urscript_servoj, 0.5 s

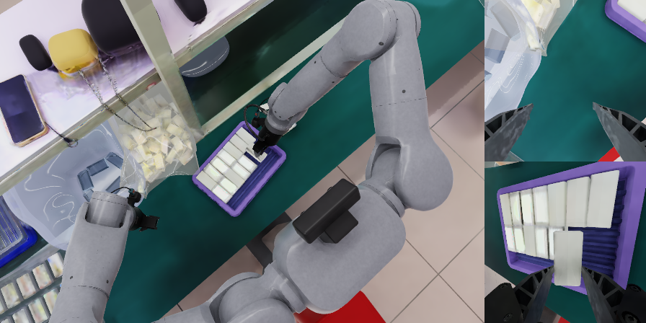R joints 23 -63 -74 -111 154 14 3, 291 -101 78, -8 40 -91, 15 -90 -41, 34. L joints -33 -29 64 -103 -66 49 -26, 348 333 132, 0 0 -100, -77 -63 0, 81. Camera 120 124 1089, 18 -15 -97, -64 -77 0
servoj([0.4048, -1.0964, -1.2910, -1.9420, 2.6832, 0.2421, 0.0439]) # right
rq_move(151) # right
servoj([-0.5702, -0.5002, 1.1218, -1.8051, -1.1554, 0.8466, -0.4564]) # left
rq_move(4) # left

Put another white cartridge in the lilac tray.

servoj([0.2951, -1.1172, -1.2848, -1.8655, 2.6556, 0.2027, 0.0668]) # right
rq_move(185) # right
rq_move(1) # left
